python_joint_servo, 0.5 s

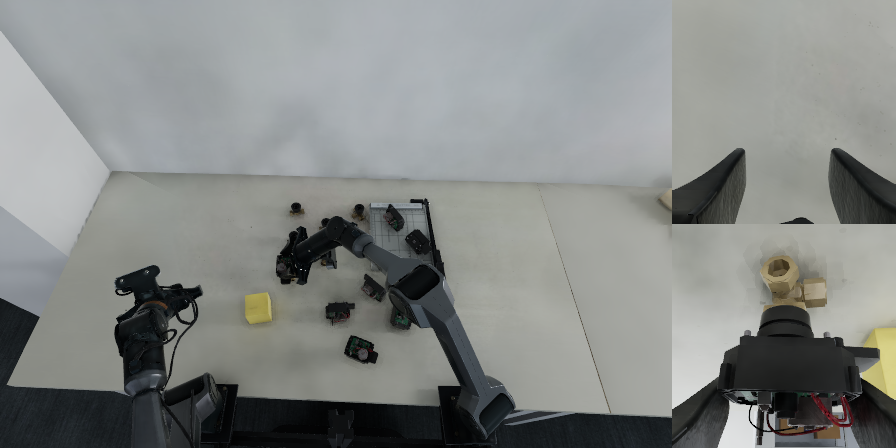R joints 39 139 -107 54 48 92, 352 156 34, -7 70 -71, -100 -9 1, 64. L joints 25 44 -29 -2 40 1, 197 386 171, 58 28 -77, 44 -90 0, 45. Camera -94 -2 937, 54 2 -84, 4 -100 0
right.servo_j([0.683, 2.421, -1.873, 0.941, 0.840, 1.599])
right.gripper.move(0.064)
left.servo_j([0.439, 0.768, -0.510, -0.030, 0.691, 0.019])
left.gripper.move(0.045)

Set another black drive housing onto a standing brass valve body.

right.servo_j([0.684, 2.419, -1.870, 0.934, 0.834, 1.604])
right.gripper.move(0.079)
